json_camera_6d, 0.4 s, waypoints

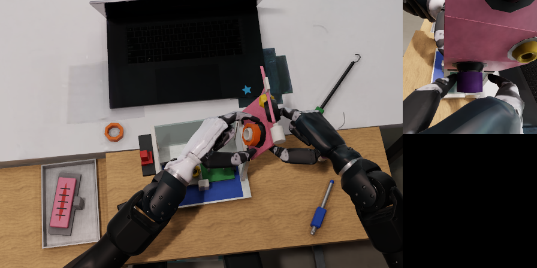R 130 2 1008, -90 10 43, -4 -99 15, 43, tips 10 88 163, 11 151 179, -5 100 117, -19 108 113, -38 117 111. L 97 7 993, 99 8 15, 9 -99 -9, 50, tips 10 96 159, 11 166 162, 26 112 111, 34 109 111, 57 108 108. Camera 1117, 0 -37 -93
{"right": {"position": [0.130, 0.002, 1.008], "rotation": [-0.444, -0.116, -0.889, -0.042, -0.988, 0.150], "gripper": 0.043, "thumb": [0.010, 0.088, 0.163], "index": [0.011, 0.151, 0.179], "middle": [-0.005, 0.100, 0.117], "ring": [-0.019, 0.108, 0.113], "little": [-0.038, 0.117, 0.111]}, "left": {"position": [0.097, 0.007, 0.993], "rotation": [-0.144, -0.098, 0.985, 0.090, -0.992, -0.085], "gripper": 0.050, "thumb": [0.010, 0.096, 0.159], "index": [0.011, 0.166, 0.162], "middle": [0.026, 0.112, 0.111], "ring": [0.034, 0.109, 0.111], "little": [0.057, 0.108, 0.108]}}

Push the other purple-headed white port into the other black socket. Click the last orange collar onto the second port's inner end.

{"right": {"position": [0.167, 0.001, 1.000], "rotation": [-0.479, -0.137, -0.867, -0.048, -0.982, 0.182], "gripper": 0.048, "thumb": [0.010, 0.089, 0.163], "index": [0.011, 0.151, 0.179], "middle": [-0.005, 0.100, 0.117], "ring": [-0.019, 0.108, 0.113], "little": [-0.038, 0.117, 0.111]}, "left": {"position": [0.047, 0.001, 0.977], "rotation": [-0.213, -0.079, 0.974, 0.102, -0.993, -0.058], "gripper": 0.055, "thumb": [0.010, 0.097, 0.159], "index": [0.011, 0.166, 0.162], "middle": [0.026, 0.112, 0.111], "ring": [0.034, 0.109, 0.111], "little": [0.057, 0.108, 0.108]}}
